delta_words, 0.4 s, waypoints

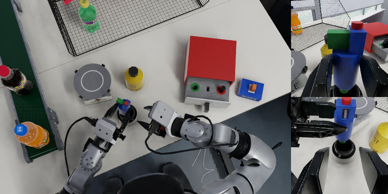R -4 799 185, -79 48 38, 43 1 90, 39. L -64 806 209, 46 6 88, 88 2 -47, 32. Camera 941, 0 96 29, 100 0 0

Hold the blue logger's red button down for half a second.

R right 0 tipaway 0 open 1 L right 5 down 14 near 2 tipaway 1 cw 1 tipright 1 close 32
